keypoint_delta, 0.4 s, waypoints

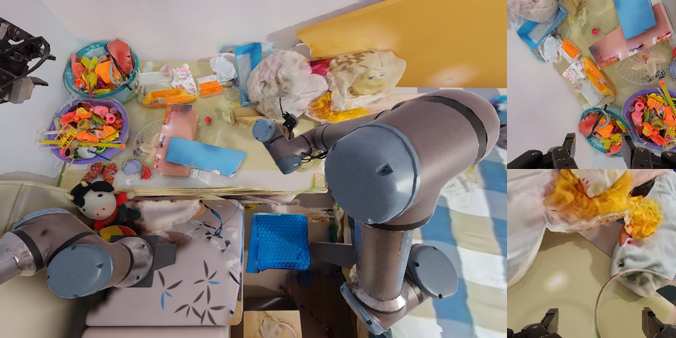R 196 817 415, 51 81 29, 64 -14 -76, 87. L -438 337 335, -13 76 64, -52 49 -70, 53. Camera 942, 1 95 32, 100 -1 0

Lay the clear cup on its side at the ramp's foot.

R505521504523495469473506529 L500500500503497504498502497
